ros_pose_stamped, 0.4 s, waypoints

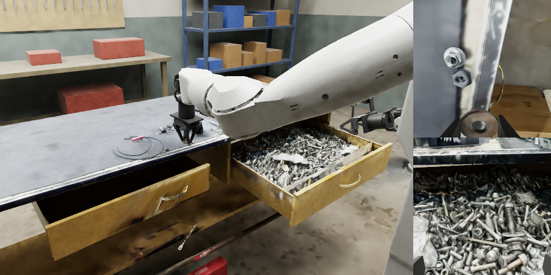R 443 -243 38, 93 -1 -37, -1 -100 -2, 89. L 690 373 36, 6 0 -100, -98 -17 -6, 28. Camera -175 888 479, 75 -52 -40, -57 -82 0
right_pose: {position: {x: 0.4428, y: -0.2432, z: 0.0379}, orientation: {x: -0.829, y: 0.010, z: -0.559, w: 0.003}}
right_gripper: {position: 0.0893}
left_pose: {position: {x: 0.6899, y: 0.3733, z: 0.0361}, orientation: {x: -0.764, y: 0.644, z: -0.021, w: 0.018}}
left_gripper: {position: 0.0278}

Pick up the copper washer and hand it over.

left_pose: {position: {x: 0.6904, y: 0.3758, z: 0.0384}, orientation: {x: -0.767, y: 0.641, z: -0.025, w: 0.023}}
left_gripper: {position: 0.0218}
